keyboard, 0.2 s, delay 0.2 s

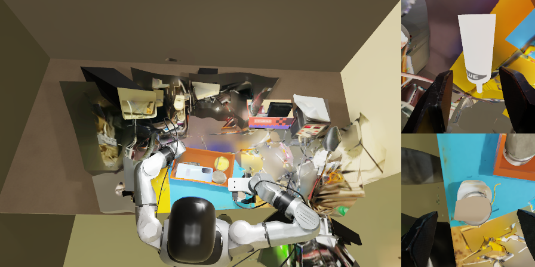R 167 998 187, -26 97 0, 4 1 100, 75. L -172 1070 342, -39 92 12, 53 32 -78, 40. Camera 1113, 0 92 40, 100 0 0

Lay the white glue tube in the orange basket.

L> a2 f4 w1 x1
